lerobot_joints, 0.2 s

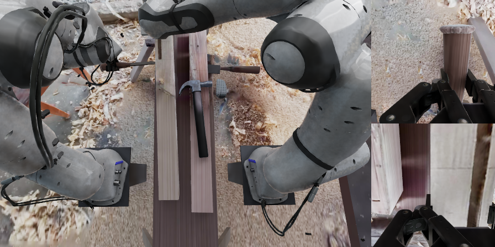R joints 18 29 24 -103 -19 132 48, 524 78 135, 8 -1 -100, -3 100 -1, 66. L joints -24 17 19 -146 -15 161 95, 447 308 15, -1 1 -100, 100 4 -1, 29. Camera -11 -13 888, 21 1 -98, -1 -100 -1
{"right_j1.pos": 17.7, "right_j2.pos": 29.0, "right_j3.pos": 23.6, "right_j4.pos": -103.3, "right_j5.pos": -19.4, "right_j6.pos": 132.1, "right_j7.pos": 48.3, "right_grip.pos": 75, "left_j1.pos": -24.4, "left_j2.pos": 17.0, "left_j3.pos": 18.6, "left_j4.pos": -145.9, "left_j5.pos": -15.2, "left_j6.pos": 160.9, "left_j7.pos": 94.6, "left_grip.pos": 33}

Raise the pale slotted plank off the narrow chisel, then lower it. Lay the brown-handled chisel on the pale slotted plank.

{"right_j1.pos": 17.7, "right_j2.pos": 29.5, "right_j3.pos": 23.6, "right_j4.pos": -102.9, "right_j5.pos": -19.3, "right_j6.pos": 132.6, "right_j7.pos": 48.5, "right_grip.pos": 29, "left_j1.pos": -25.6, "left_j2.pos": 12.7, "left_j3.pos": 22.6, "left_j4.pos": -146.9, "left_j5.pos": -13.2, "left_j6.pos": 157.9, "left_j7.pos": 87.1, "left_grip.pos": 0}
